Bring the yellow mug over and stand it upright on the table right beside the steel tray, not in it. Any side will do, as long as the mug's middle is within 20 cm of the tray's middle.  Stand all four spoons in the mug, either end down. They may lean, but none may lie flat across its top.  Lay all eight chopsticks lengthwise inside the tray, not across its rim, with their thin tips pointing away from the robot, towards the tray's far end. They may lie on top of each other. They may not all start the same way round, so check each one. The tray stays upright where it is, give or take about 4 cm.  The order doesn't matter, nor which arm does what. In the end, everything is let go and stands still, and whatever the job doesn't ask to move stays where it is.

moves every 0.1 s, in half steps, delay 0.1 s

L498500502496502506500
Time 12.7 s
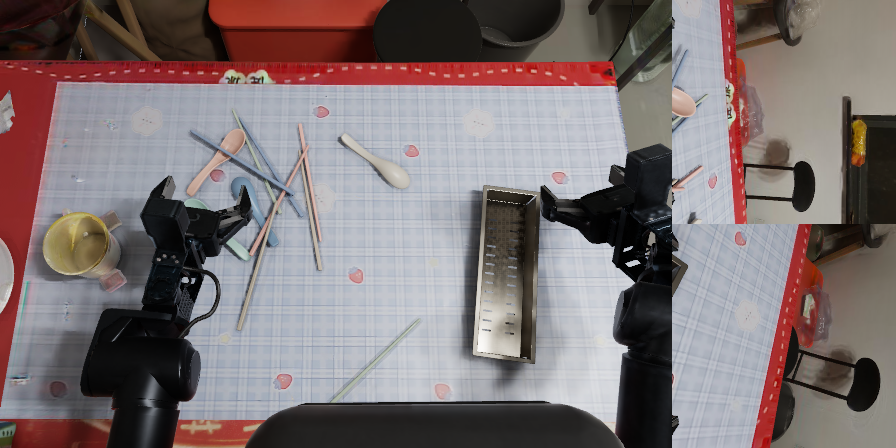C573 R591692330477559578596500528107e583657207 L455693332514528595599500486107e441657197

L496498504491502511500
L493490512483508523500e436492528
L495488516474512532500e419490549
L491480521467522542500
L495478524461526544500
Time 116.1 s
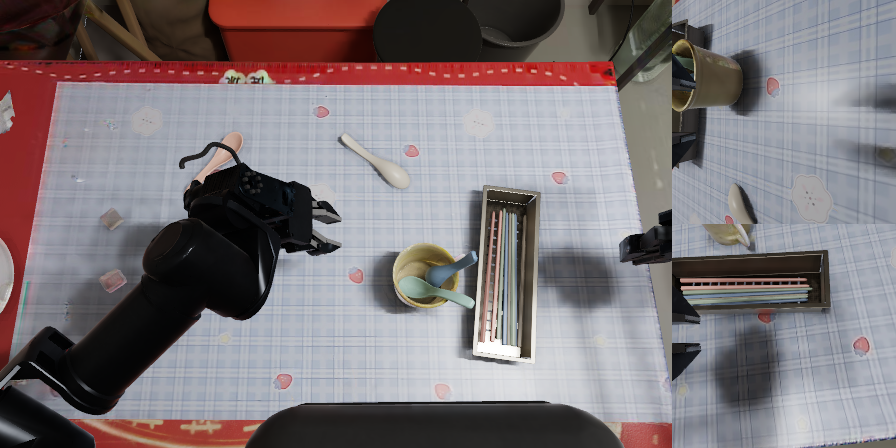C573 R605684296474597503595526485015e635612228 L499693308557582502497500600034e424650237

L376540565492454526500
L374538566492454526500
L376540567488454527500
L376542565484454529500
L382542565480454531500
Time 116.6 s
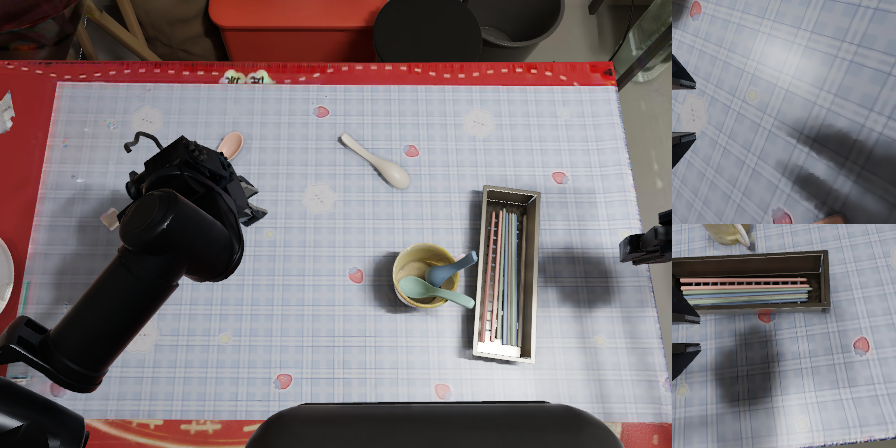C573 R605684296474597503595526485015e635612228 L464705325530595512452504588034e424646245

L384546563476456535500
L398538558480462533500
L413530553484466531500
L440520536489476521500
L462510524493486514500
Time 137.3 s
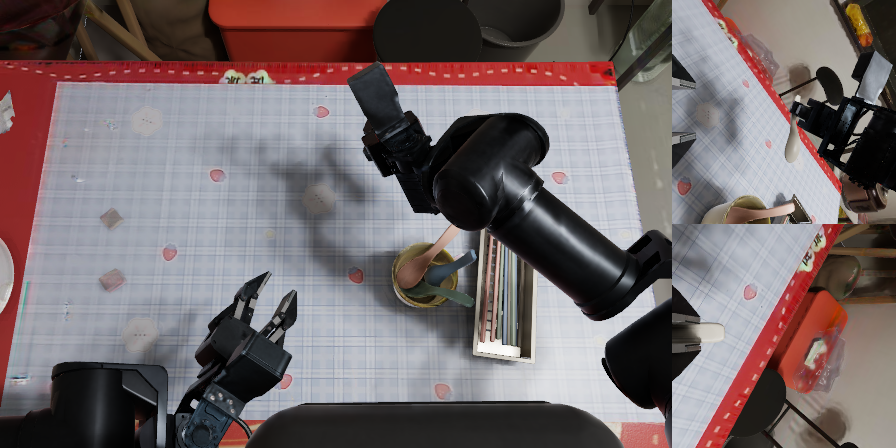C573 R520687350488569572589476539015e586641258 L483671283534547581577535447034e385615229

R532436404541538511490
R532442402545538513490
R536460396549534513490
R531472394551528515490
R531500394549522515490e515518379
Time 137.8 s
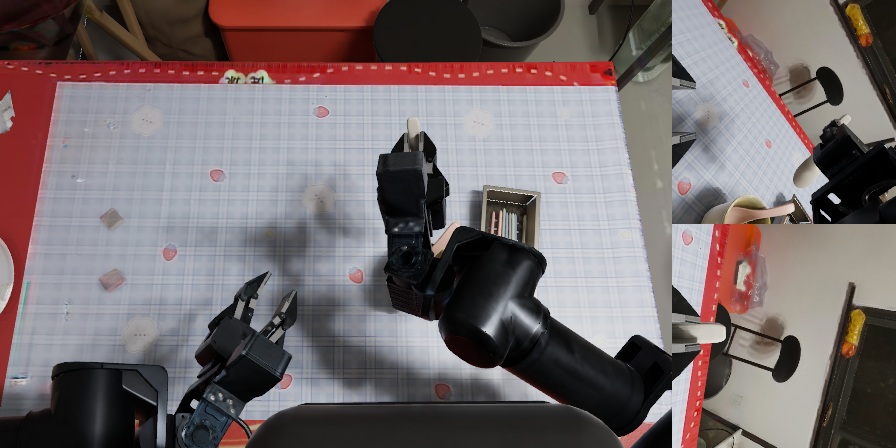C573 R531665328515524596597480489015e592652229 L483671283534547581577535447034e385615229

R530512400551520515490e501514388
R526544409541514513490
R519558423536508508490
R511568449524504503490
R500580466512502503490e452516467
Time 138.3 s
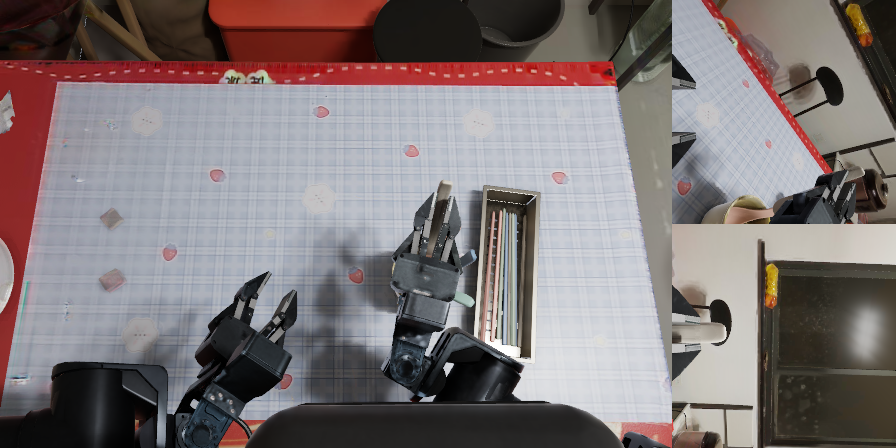C573 R538670309526487596596499473015e591655212 L483671283534547581577535447034e385615229

R495578482e442516472
R493586486
R493572492
R492560496
R492542498
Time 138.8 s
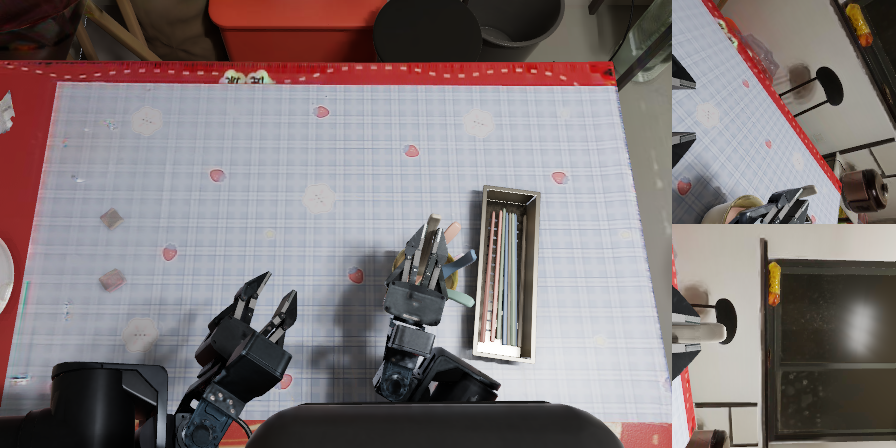C573 R536688306527485595596501473015e581658210 L483671283534547581577535447034e385615229

R494532498e472504500
R494520500e478504497
R498516498
R498508496500498500519
R498504498500498500519
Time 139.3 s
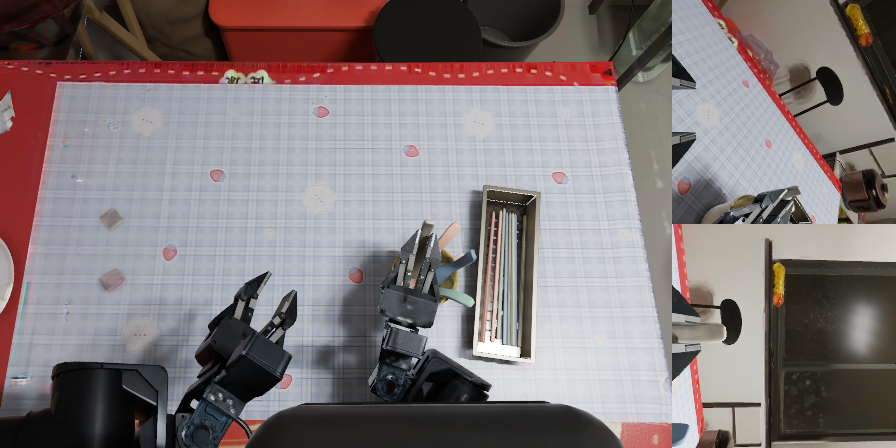C573 R536692306527485595596501473016e576659211 L483671283534547581577535447034e385615229

R498504498500498498517
R498502498500498498506
hold
hold
hold
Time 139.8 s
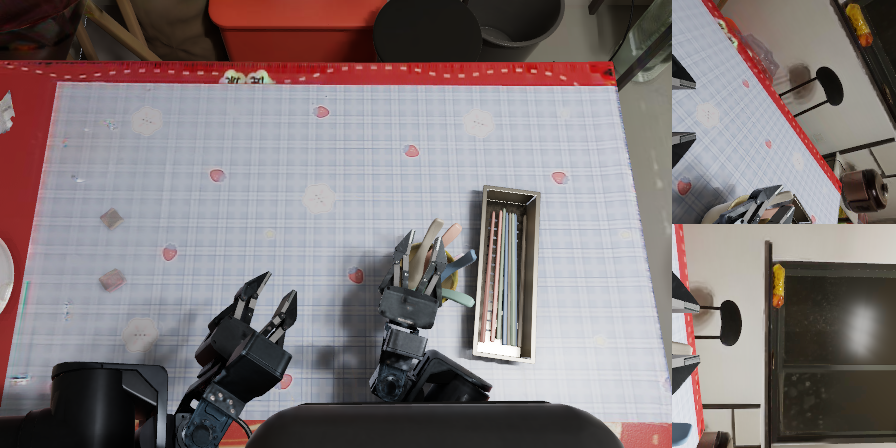C573 R535692306527485595596500473033e576659211 L483671283534547581577535447034e385615229

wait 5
R498496492
R497492486
R492486467
R489478455
R495466446498502502526
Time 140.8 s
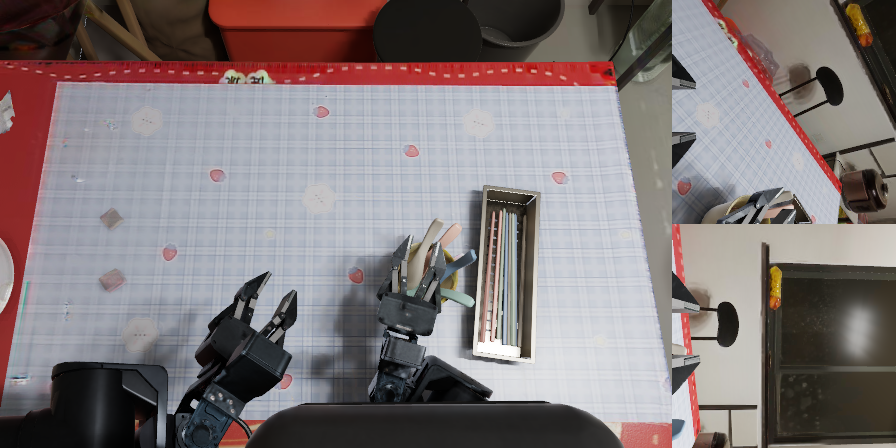C573 R534689301526484595597500474033e579658206 L483671283534547581577535447034e385615229

R503458444498502502526e522486431
R527444456498500500519e539480426
R550436467496502500505
R575424483
R585418491
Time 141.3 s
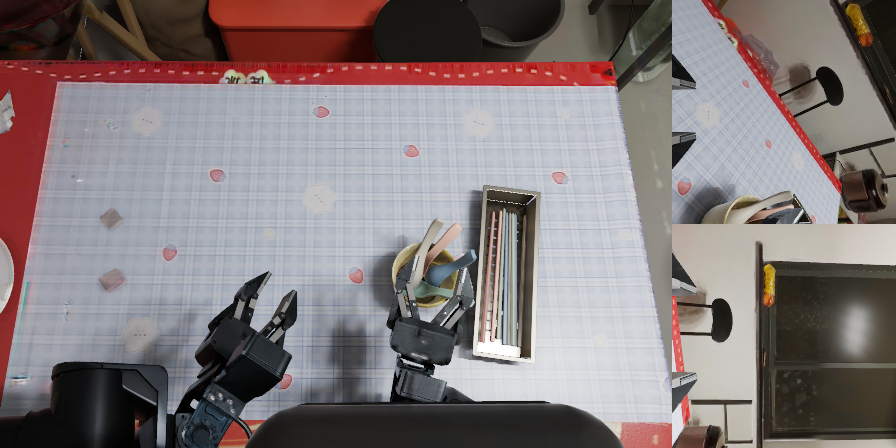C573 R541673292526485595596500473059e589653193 L483671283534547581577535447034e385615229

R586428495e571456458
R578438495e558458462
R557462493
R538476496
R518490497
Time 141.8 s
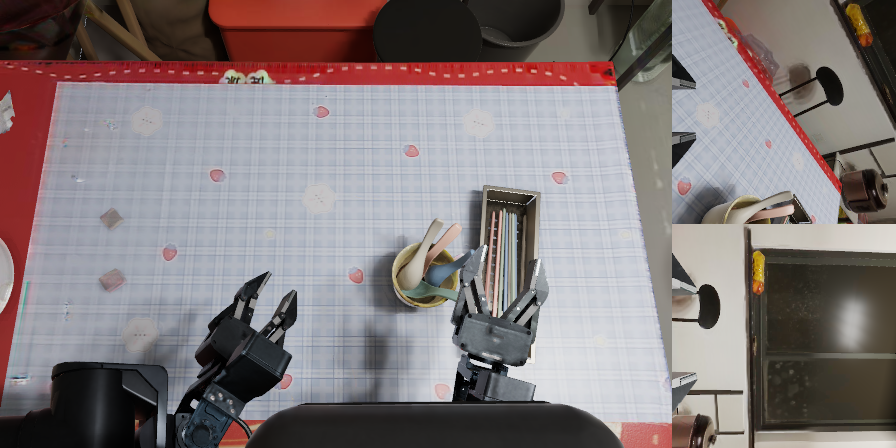C573 R556660292526485595596500473059e602645186 L483671283534547581577535447034e385615229

R508498498
hold
hold
hold
hold
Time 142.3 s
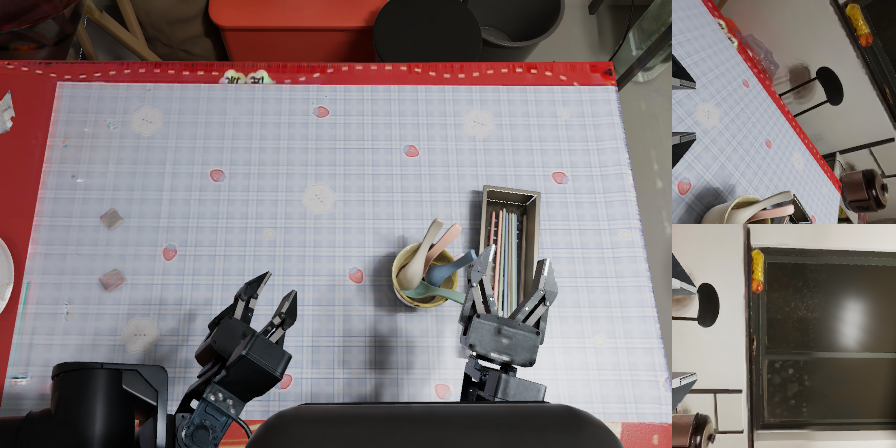C573 R558659292526485595596500473059e604644186 L483671283534547581577535447034e385615229

hold
hold
hold
hold
hold
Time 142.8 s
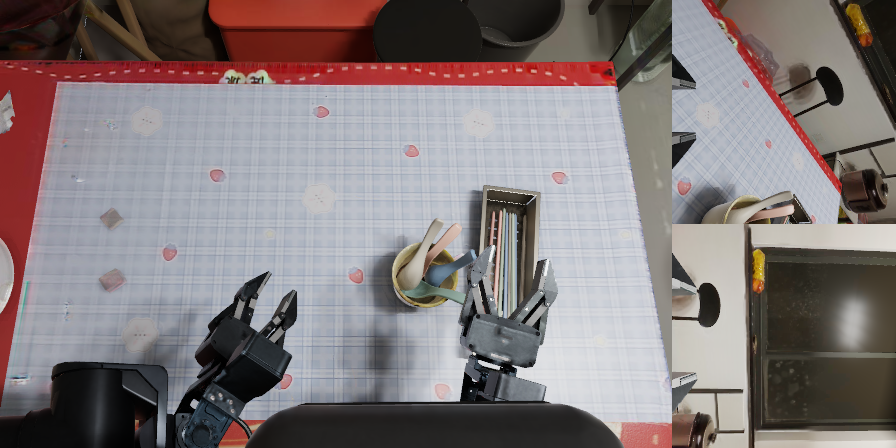C573 R558660292526485595596500473059e604644186 L483671283534547581577535447034e385615229

hold
hold
hold
hold
hold
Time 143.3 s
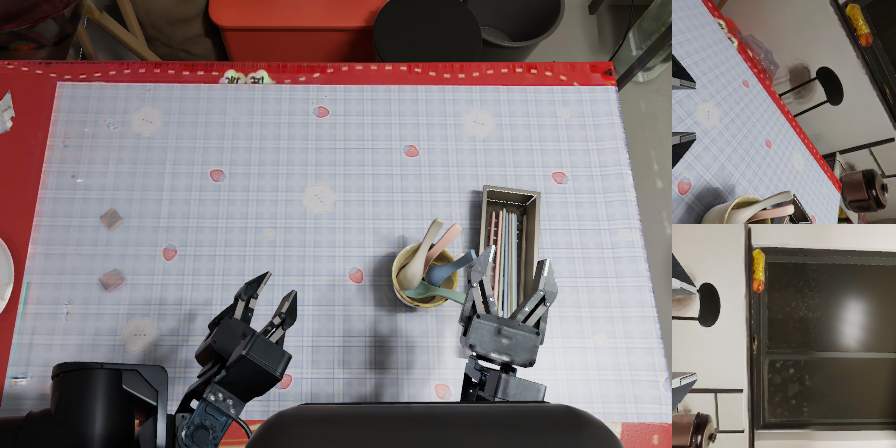C573 R558660292526485595596500473059e604644186 L483671283534547581577535447034e385615229

done
